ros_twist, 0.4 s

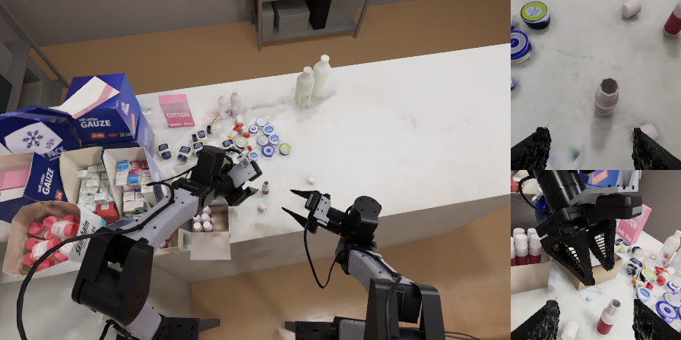R 320 -105 156, 45 88 -12, 87 -41 26, 49. L 394 5 93, 36 -63 -69, -87 -50 0, 55. Camera 52 -23 878, 44 1 -90, 3 -100 0

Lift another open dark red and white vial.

right_twist: {linear: {x: 0.000, y: 0.000, z: 0.000}, angular: {x: 0.00, y: 0.00, z: 0.00}}
right_gripper: {position: 0.050}
left_twist: {linear: {x: 0.000, y: 0.002, z: 0.001}, angular: {x: 0.00, y: 0.01, z: 0.01}}
left_gripper: {position: 0.056}
